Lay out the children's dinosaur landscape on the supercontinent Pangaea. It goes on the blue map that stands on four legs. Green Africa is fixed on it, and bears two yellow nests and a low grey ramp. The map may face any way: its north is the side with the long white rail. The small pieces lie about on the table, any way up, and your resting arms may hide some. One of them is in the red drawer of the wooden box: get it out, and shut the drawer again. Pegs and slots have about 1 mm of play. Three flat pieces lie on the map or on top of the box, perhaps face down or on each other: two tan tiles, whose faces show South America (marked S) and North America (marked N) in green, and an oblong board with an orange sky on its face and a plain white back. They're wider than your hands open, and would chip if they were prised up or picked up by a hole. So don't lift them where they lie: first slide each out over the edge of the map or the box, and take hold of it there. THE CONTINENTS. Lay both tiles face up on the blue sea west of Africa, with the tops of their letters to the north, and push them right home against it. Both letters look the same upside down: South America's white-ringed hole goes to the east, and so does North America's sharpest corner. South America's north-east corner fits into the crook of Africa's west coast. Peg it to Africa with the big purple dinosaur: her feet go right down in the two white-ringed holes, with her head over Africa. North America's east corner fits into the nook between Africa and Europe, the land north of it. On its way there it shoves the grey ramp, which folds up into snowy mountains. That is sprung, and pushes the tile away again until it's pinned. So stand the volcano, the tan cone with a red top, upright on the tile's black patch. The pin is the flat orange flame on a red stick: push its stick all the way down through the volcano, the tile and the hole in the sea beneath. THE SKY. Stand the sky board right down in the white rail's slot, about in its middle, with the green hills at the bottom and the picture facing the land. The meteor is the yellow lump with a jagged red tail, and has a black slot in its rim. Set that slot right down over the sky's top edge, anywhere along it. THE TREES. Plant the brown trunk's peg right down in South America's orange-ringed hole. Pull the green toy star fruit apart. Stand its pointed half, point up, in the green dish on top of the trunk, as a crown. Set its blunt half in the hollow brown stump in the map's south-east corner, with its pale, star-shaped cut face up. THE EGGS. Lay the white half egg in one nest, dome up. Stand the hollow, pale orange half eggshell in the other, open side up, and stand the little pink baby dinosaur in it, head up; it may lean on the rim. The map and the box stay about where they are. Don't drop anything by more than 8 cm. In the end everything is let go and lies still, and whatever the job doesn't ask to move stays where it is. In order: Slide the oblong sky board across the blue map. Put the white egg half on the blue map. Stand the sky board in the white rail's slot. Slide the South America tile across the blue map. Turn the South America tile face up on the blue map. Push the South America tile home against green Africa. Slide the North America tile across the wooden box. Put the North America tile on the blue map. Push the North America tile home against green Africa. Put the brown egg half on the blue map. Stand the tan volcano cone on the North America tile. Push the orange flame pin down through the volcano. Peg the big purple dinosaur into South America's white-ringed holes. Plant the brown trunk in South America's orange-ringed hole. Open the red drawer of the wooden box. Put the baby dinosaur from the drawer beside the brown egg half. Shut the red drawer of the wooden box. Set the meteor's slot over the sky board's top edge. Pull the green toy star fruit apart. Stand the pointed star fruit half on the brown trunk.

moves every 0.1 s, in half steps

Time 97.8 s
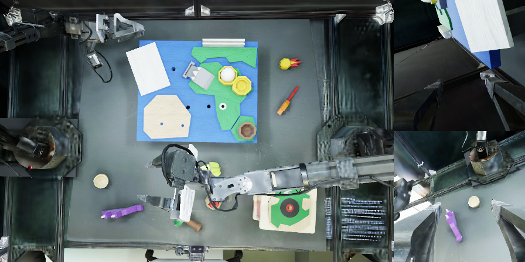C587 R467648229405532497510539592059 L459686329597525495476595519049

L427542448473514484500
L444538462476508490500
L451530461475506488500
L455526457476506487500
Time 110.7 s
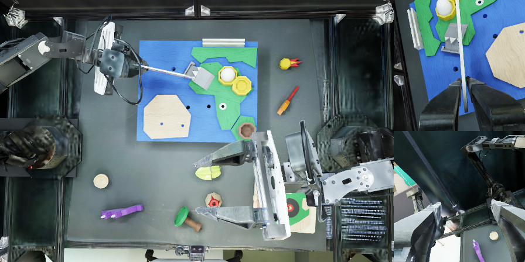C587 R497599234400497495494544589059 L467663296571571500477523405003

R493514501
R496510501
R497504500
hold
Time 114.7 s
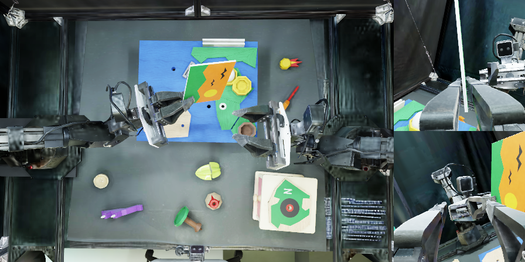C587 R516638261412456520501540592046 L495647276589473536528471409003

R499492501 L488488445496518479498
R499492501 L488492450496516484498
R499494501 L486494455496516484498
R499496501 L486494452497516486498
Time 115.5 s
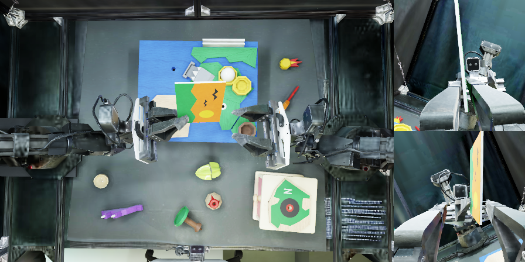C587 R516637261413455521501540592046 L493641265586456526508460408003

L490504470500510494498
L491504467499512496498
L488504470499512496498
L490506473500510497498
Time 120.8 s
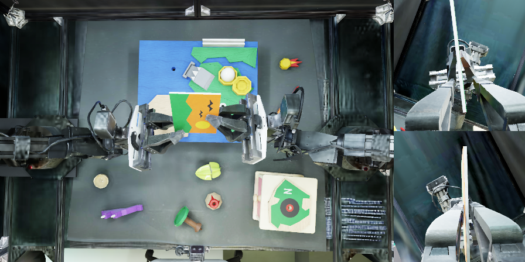C587 R502631265413456524502546589004 L491641259586453520500460409019

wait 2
L486510500
L472514497
L462518492
L461516491
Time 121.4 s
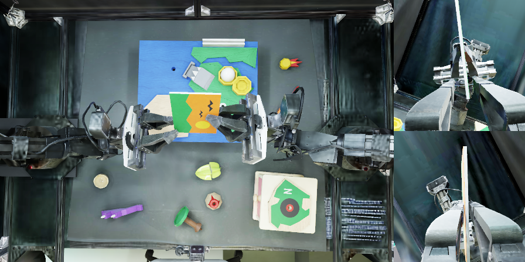C587 R502630265413456524502546589004 L487644259586454521501460409019

L466512488
L472510491
L476508490
L479508493
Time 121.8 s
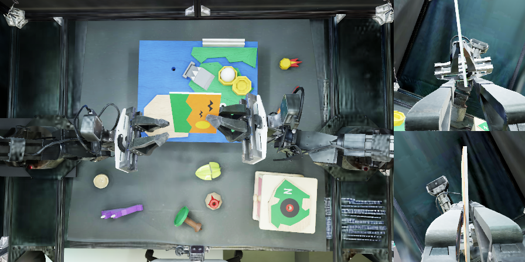C587 R502630265413456524502546589004 L482646258586453521501460409019

L482506493
L483506494
L485506493
L483508491
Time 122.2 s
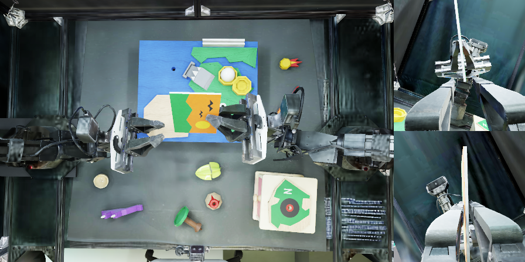C587 R502630265413456524502546589004 L479647257586453521501460409019

L487506493
L493502496
L497502497
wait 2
L499478499499500493500
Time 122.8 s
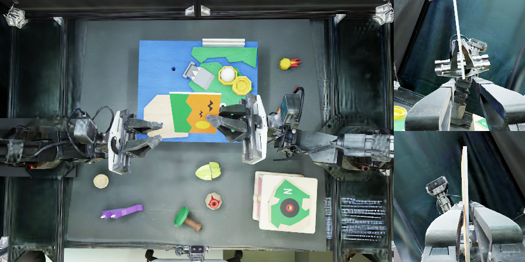C587 R502630265413456524502546589004 L478647257586453521500459409019

L499452499499500484500
L496428499499500476500
L494412500499500470500
L494414500498500472500
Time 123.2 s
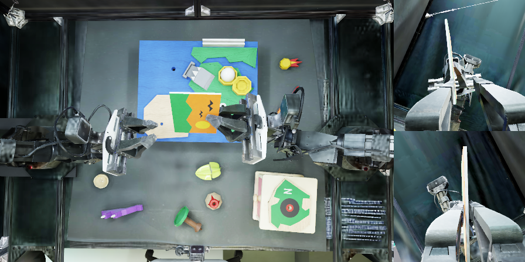C587 R502630265413456524502546589004 L477637257579443522495459409019

L492412500498500472500
L489410500498500472500
L486408500499500470500
L482410501499500470500
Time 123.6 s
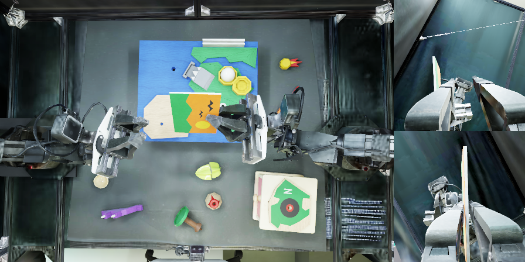C587 R502630265413456524502546589004 L474622257569431523489459409019

L477408503499500470500
L477412503499500473500
L475414502499498473500
L473418501499500473500
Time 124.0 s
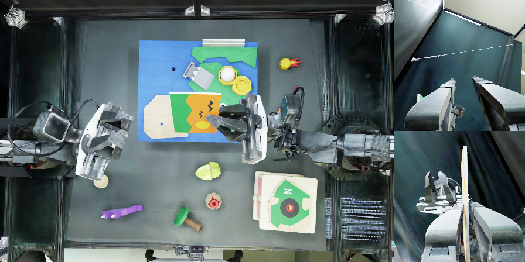C587 R502630265413456524502546589004 L469609257557422524483460410019

R491480506501502496498 L483444500499500482500
R486458511502504493498 L493470501500498492500
R467468532506510480498 L501486499
R454488550507514470498 L503490500
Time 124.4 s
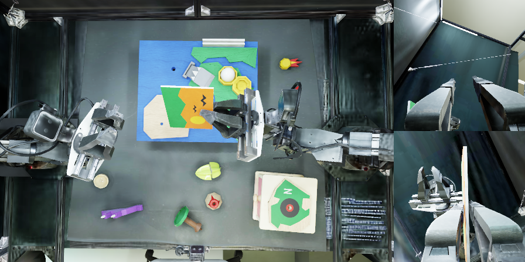C587 R498627268411463526509543590004 L467604258553419524481461410019

R464502543507510476498 L504492499
R465510545506510475498 L504492499
R458520549507510468498 L504494499
R464520541505508473498 L504498499
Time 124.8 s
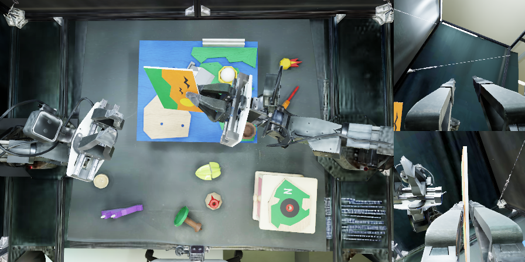C587 R492629277408477531521537590004 L467603258553418524481461410019

R468526548505508470498
R465530556508510465498
R474524545506508472498
R477526548505506470498
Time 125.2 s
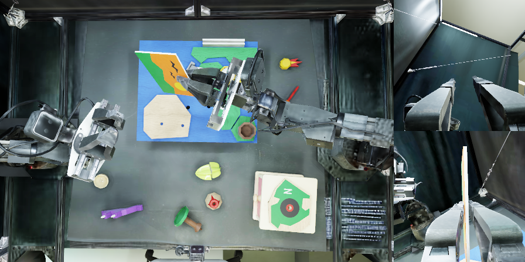C587 R487634285407493536532529590004 L468603258553418524481461410019

R475530555506504466498
R482524545505504473498
R485526551505504470498
R484532555505502465498
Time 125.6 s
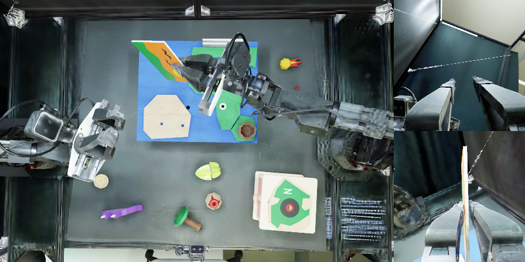C587 R484639294408510538539519590004 L468603258553419524481461410019

R489540566503500458498
R496538573503500455498
R505538571503498455498
R509538567503494455498
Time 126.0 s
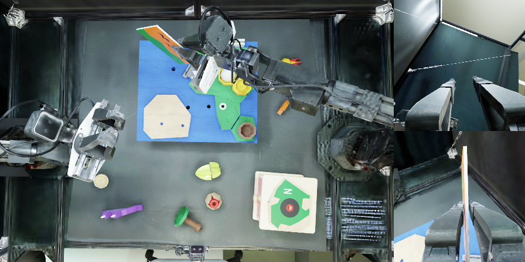C587 R484647306414534538542505591004 L468603258553419524481461410019

R518536561501490455498
R522532560495490458498
R532528556493488459498
R537526553493484459498
